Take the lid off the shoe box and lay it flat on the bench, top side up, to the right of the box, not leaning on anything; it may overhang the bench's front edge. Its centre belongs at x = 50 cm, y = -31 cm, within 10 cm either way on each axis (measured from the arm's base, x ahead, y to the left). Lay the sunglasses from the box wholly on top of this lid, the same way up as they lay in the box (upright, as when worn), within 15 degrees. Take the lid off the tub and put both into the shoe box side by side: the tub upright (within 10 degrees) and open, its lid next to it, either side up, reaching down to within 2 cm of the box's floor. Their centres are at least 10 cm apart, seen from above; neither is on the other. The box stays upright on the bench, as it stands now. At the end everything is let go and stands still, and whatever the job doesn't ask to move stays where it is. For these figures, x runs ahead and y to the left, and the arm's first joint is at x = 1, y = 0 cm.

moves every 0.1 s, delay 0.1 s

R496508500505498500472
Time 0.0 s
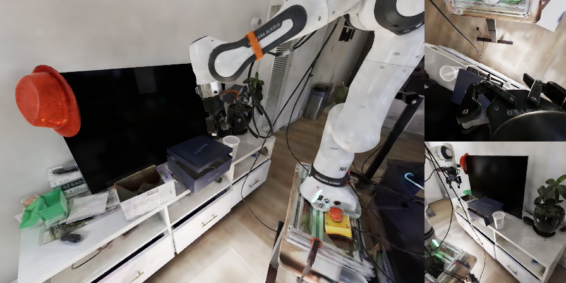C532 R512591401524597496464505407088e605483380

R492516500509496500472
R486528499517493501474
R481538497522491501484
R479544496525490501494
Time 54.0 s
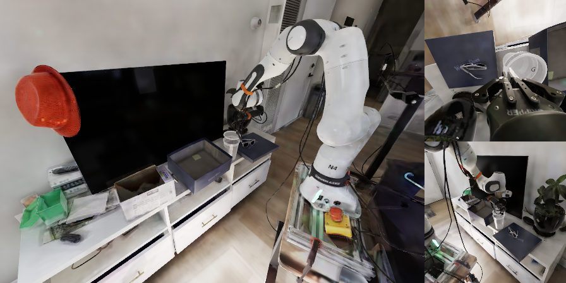C532 R549642501500600501413500450010e592501423

R502501498
R502503499
R501502500
hold
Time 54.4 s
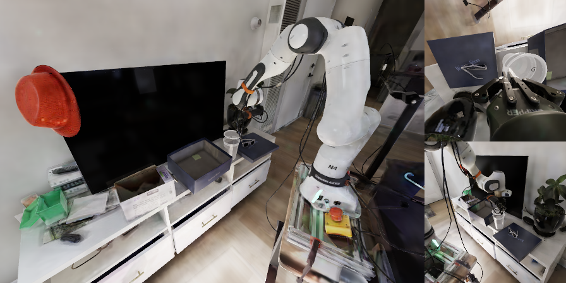C532 R549642501500600500413500450010e592500422

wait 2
R500501502
R500501502
R500501502
R500501502
R500501502
R500501502
R500501502
R500501502
R499501502
hold
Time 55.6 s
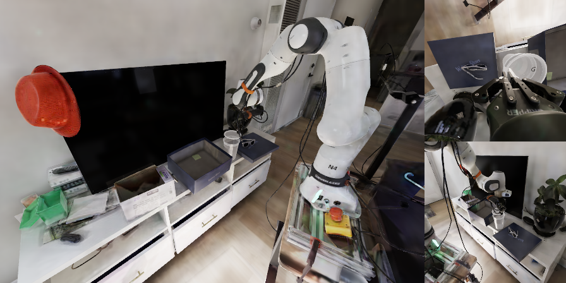C532 R550642501500600500413500450010e592500422

hold
hold
hold
hold
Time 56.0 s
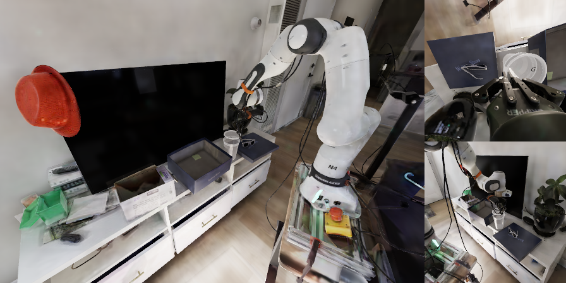C532 R549642501500600500413500450010e592501422

R491499493500498500491
R482500486501497501491
R471500478501496501491
R463500472501496501491
R462500470502497502491
R462500469503498502491
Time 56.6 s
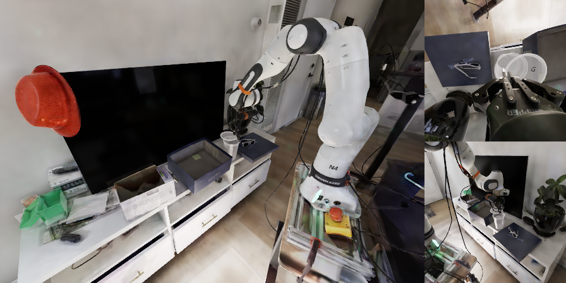C532 R540642495500600500416500445010e589501421

R464500469503498502491
R466499471504498502491
R465499471504498502491
R464499471505498502491
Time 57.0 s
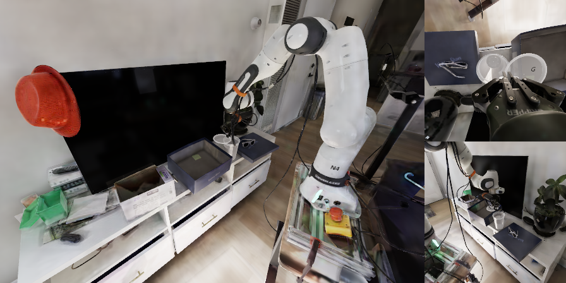C532 R528643486499600500419499442010e585501418

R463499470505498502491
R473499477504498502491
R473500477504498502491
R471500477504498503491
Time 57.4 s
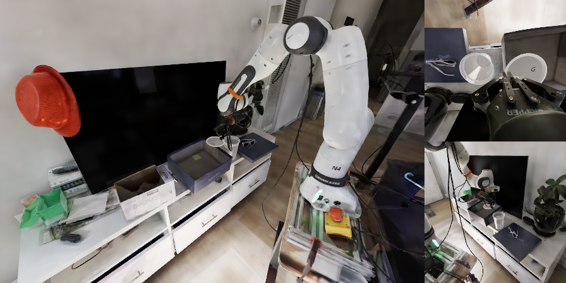C532 R518642478498600501421499439010e582501415

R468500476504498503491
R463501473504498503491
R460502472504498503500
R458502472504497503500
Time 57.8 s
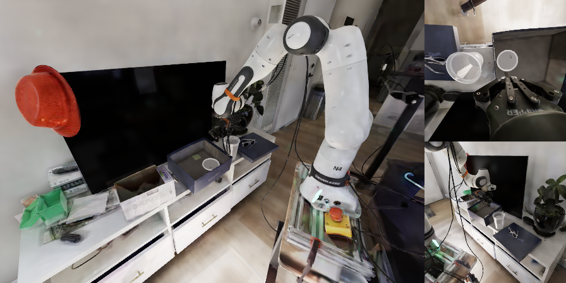C532 R508642470497600503423500436000e579501413

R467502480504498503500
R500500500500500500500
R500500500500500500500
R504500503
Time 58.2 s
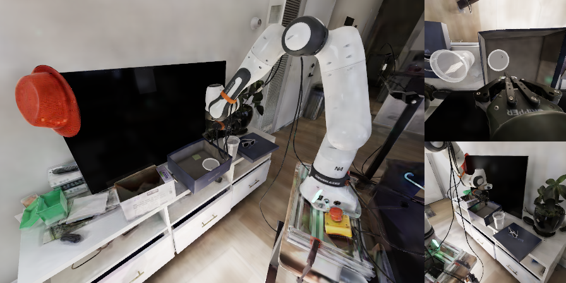C532 R503642466497600504424500434000e577501411

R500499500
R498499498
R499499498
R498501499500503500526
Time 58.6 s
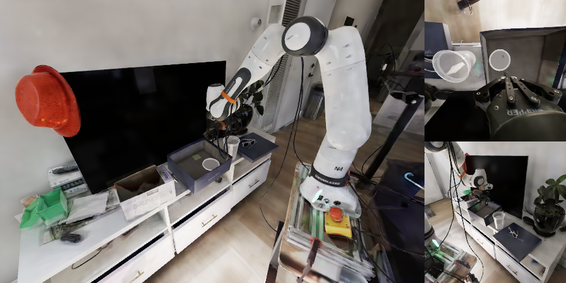C532 R503642466496600504424500435000e577501411

R497503499500507501526
R494506501500514501524
R492509502500519502515
R490511503500523502505
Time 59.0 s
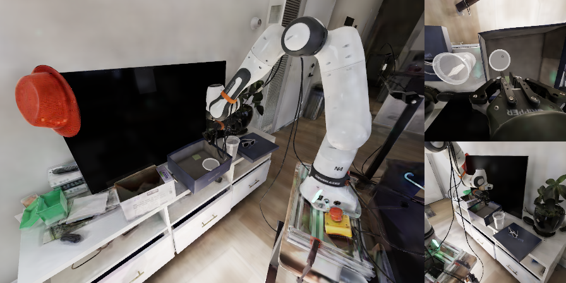C532 R502643466497600503419499442027e576502412

R488512504500525503500
R487513505500526503500
R486513505500526504500
R485513506501526504500
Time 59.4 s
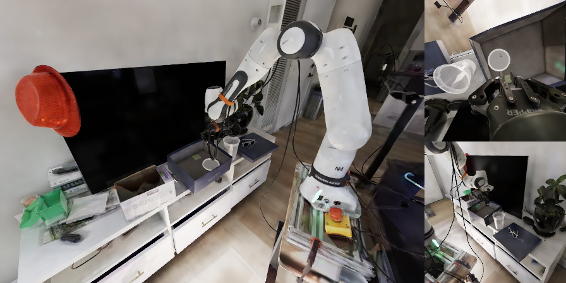C532 R501646467497600503408498462026e574505412

R485513507501527504500
R485513507501527504500
R485513507501527504500
R486513507502528504500
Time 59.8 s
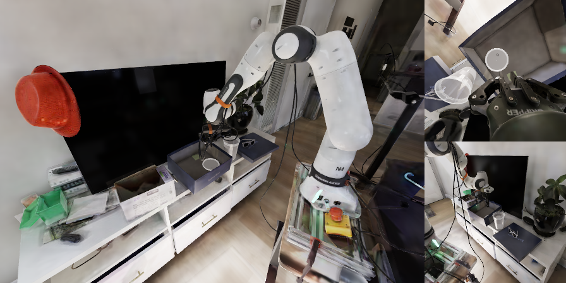C532 R498650468496600503401497486026e570507412

R486513508502528504500
R486513508502528504500
R486513508502528504500
R486514508502527504500
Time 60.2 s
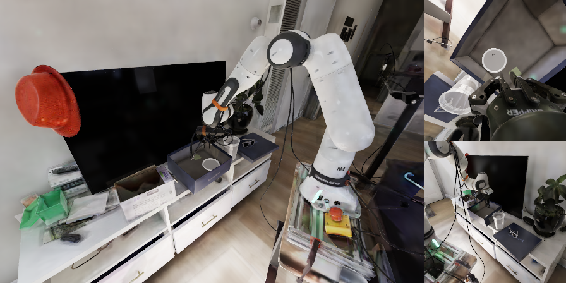C532 R495653470496600505401495512026e566511412

R486515508502526504500
R488522507502523504500
R489529507502520504500
R491537507502515503500
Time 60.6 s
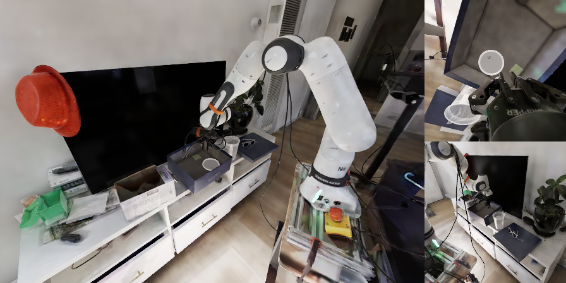C532 R493658470495600505406494533026e562515412

R493540507502511503500
R494537507502508503500
R494532506502506503500
R494525505502504503500
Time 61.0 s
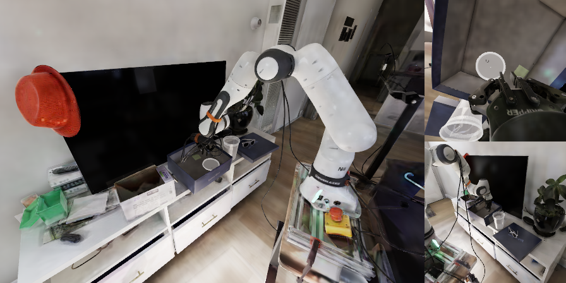C532 R492669471496600506408494539026e558522413

R493520504502504503500
R493516504501504503500
R493513503501504503500
R493511503501503503500
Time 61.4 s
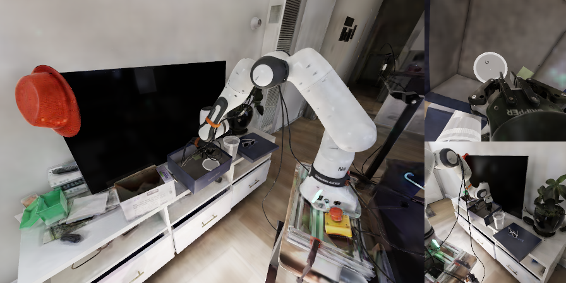C532 R492675471496600506408494539026e556526414

R494510502501503503500
R494510502501503503500
R494510502501503504500
R494508502501503504500
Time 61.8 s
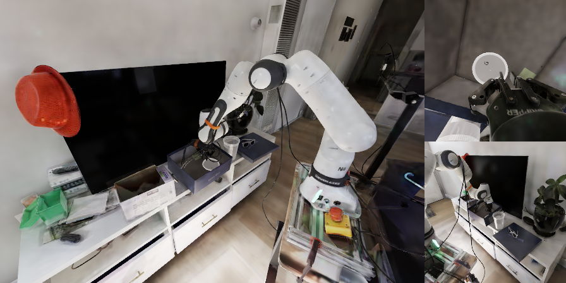C532 R492677472496600506408494539026e555529415

R495505502501503504500
R495503502501503503500
R495501502501504503500
R495500502501504503500
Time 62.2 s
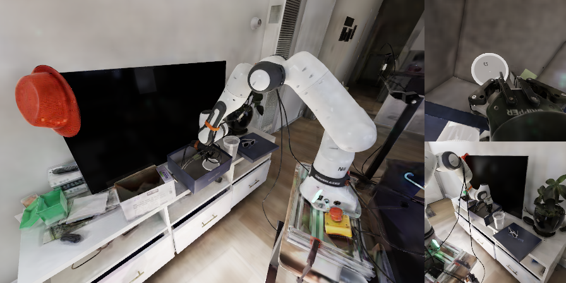C532 R492679472496600507408494539026e554530415

R496500502501504503500
R497501501501503503500
R498501500
hold
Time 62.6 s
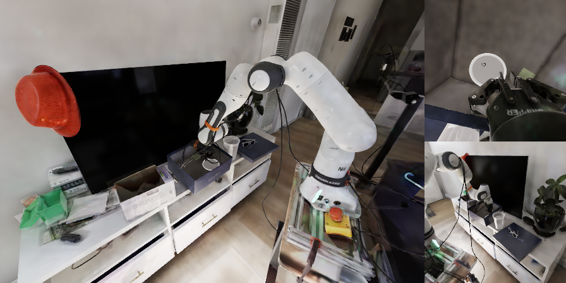C532 R490679472494599508409491541026e554530415

hold
R502499499
R502499500
R502499499
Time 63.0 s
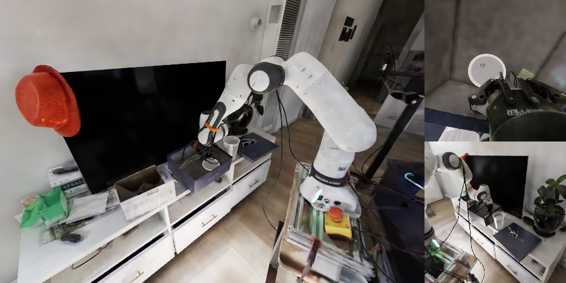C532 R490679472493599508410490542026e554530415

R502499499
R502499499
R501499499
R501498499
R501498499
R501498499
R501498499
R501498499
R500498500
R500498500
hold
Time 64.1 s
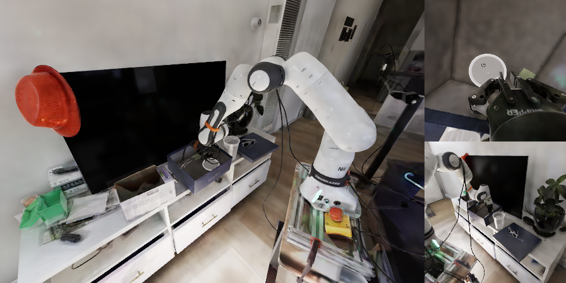C532 R491679472493599508410490542026e554530415

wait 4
R499503500
R498506499
R498506500
R497509500
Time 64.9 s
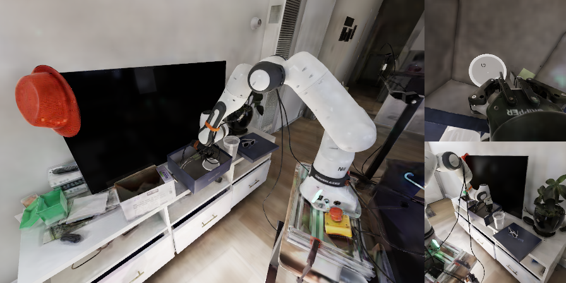C532 R490679472493599508410490542026e554530415

R496511501
R497511501
R497514502
R496516503
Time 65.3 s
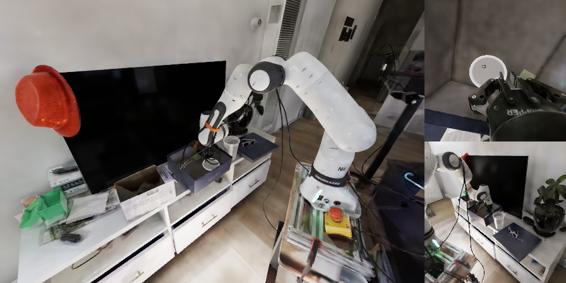C532 R491680471493600507410491542026e554530415

R495517504
R494518505
R493515506
R492513506
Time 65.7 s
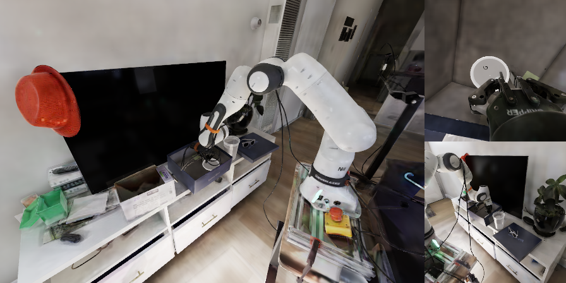C532 R492682470494600507410492542026e554532416

R492510507
R492509507
R492508507
R492509506
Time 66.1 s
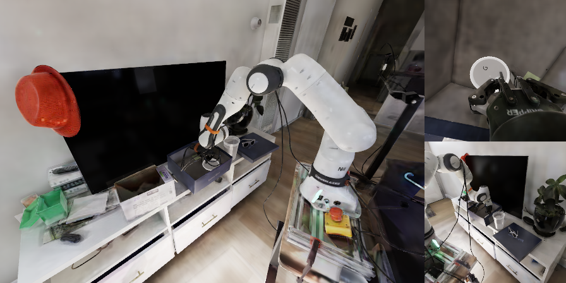C532 R491683471494600507410492542026e553533416

R494508506
R496507504
R498504503
R499502502
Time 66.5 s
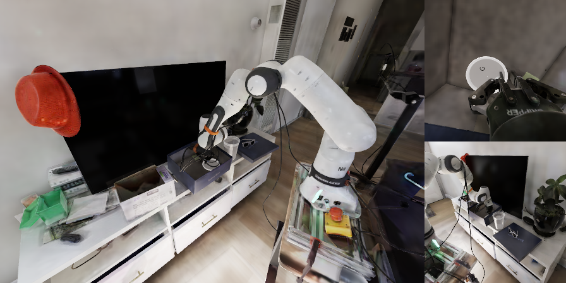C532 R489684472493599508409491541026e553534416

R500503501
R501502500
R500500500
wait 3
R500500500500500500474
R500500500500500500474
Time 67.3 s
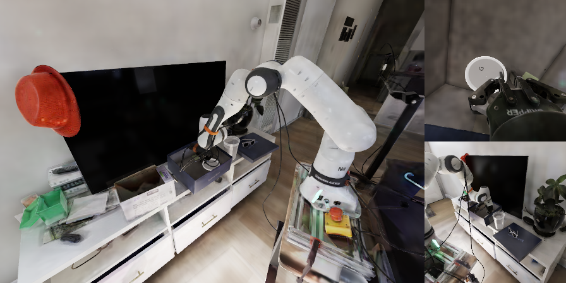C532 R489684472493599508410490542024e553535416

R500500500500500500476
R501501499500500500486
R501501498500500500491
R501501498500500500491
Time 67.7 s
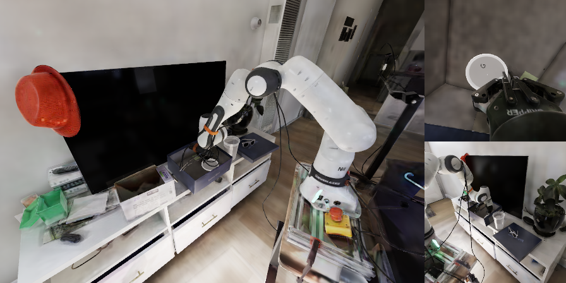C532 R489684472493599508410490542010e553534416

R501501498500500500491
R501501498
R501501498
R501501498
R501501498
R501496498
R501490498
R499478496
R497465494
R497466494
R500470493
R506478492
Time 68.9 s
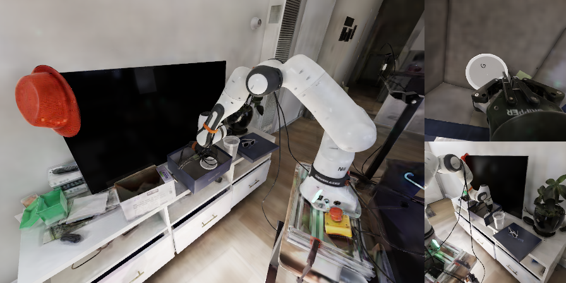C532 R486679473490599509410487541009e553532416

R510484493498500497491
R511486493498500497491
R509487495499500497491
R506489496
